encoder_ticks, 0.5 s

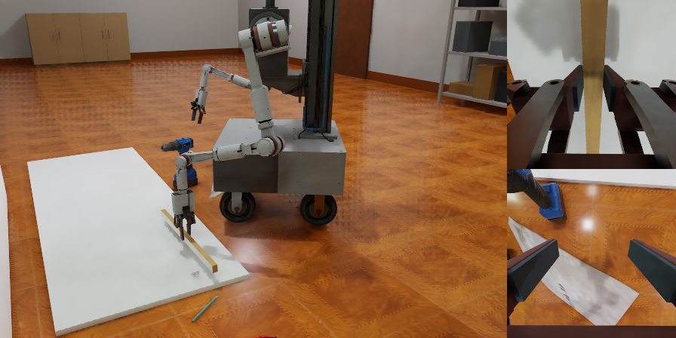R joints 110 -58 -88 -89 41 98 -36, 503 -466 319, 21 16 -97, 59 -81 -1, 78. L joints -76 -74 107 -93 -10 75 -142, 369 460 78, -1 1 -100, 82 57 0, 20. Torso joints 129. Base. Camera -38 2055 960, 7 -94 -34, -100 -8 0
3301,1387,1049,1039,2511,3168,1635,78,1187,1203,3263,987,1929,2907,429,20,129,0,0,2048

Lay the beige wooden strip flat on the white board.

3301,1387,1049,1039,2511,3168,1635,78,1202,1202,3280,968,1937,2905,392,0,129,0,0,2048
